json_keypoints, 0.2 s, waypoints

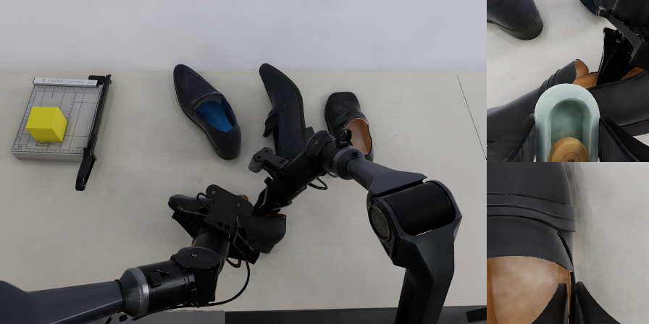R 290 -67 51, -28 60 -75, 65 -45 -61, 5. L 237 5 152, 62 -18 -77, -48 -86 -19, 42. Camera -11 3 859, 47 -5 -88, -4 -100 4
{"right": {"points": [323.8, -139.2, 140.7, 281.5, -61.2, 58.9, 298.0, -72.6, 43.4]}, "left": {"points": [162.8, 26.5, 244.5, 221.7, -21.5, 146.5, 251.5, 31.8, 158.1]}}

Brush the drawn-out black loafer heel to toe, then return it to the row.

{"right": {"points": [322.9, -140.2, 137.5, 283.0, -62.6, 54.5, 296.2, -71.4, 42.3]}, "left": {"points": [141.6, -8.9, 231.2, 217.6, -34.7, 141.5, 227.2, -18.0, 147.0]}}
